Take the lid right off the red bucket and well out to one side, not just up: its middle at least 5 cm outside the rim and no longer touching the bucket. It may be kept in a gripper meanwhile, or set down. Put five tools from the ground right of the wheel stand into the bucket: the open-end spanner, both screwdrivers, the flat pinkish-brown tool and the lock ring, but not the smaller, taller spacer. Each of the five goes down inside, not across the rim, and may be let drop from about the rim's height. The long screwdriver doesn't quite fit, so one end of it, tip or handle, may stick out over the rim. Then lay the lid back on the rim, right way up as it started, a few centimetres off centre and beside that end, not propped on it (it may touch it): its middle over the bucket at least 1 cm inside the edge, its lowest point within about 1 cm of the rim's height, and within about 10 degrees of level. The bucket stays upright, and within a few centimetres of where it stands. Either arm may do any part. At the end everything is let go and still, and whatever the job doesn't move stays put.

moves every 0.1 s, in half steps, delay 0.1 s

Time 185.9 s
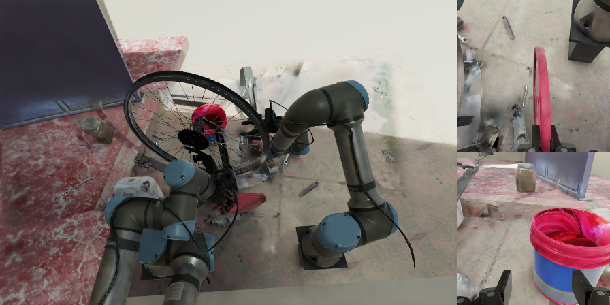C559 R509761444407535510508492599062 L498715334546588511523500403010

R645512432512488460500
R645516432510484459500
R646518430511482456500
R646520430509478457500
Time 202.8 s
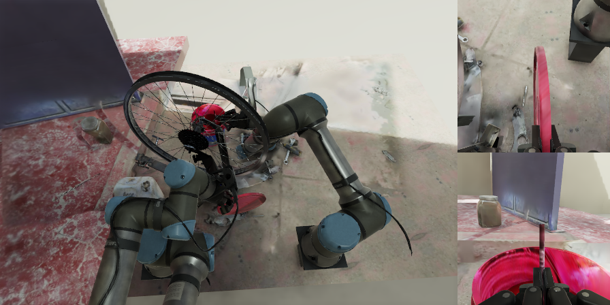C559 R473761464404510528527494596011 L498715334546588511523500403010

R569496477498500497539
R604498460494502492526
R613502449493504486512
R619508444489506481500
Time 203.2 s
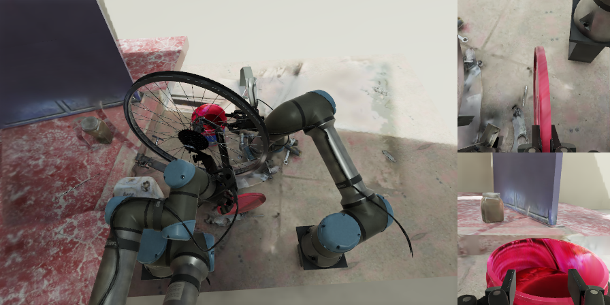C559 R486760459405514528527495596055 L498715334546588511523500403010

R620510449488506479500
R628514453485508474500
R637516452482508471500
R646520455480510468500
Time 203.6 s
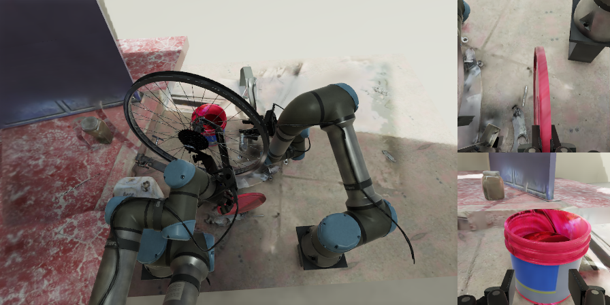C559 R509763450409530530531499595056 L498715334546588511523500403010

R651522459479512466500
R654528462479514463500
R653530465478516462500
R652536470480518460500
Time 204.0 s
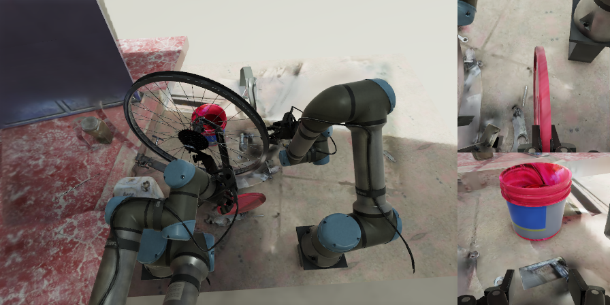C559 R536767442421553531539504592056 L498715334546588511523500403010

R653538472479518459500
R652548478479520459500
R652554480478522457500
R624576497482522459500
